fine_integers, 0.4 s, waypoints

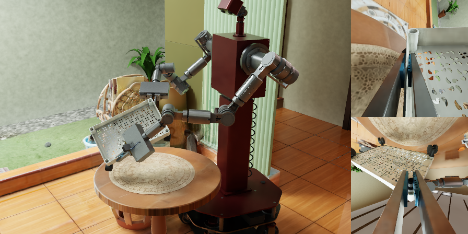R 465 13 267, 37 83 -41, -91 41 0, 8. L 668 174 101, 64 -37 -68, 24 -74 63, 4. Camera 950 1678 847, -32 -88 -34, -94 34 0
46495,1278,26691,-11307,17395,7245,786,66849,17406,10072,23782,6071,7757,392

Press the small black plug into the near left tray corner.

46894,2161,27643,-11324,17375,7251,0,66803,17014,10193,23763,5913,7772,0
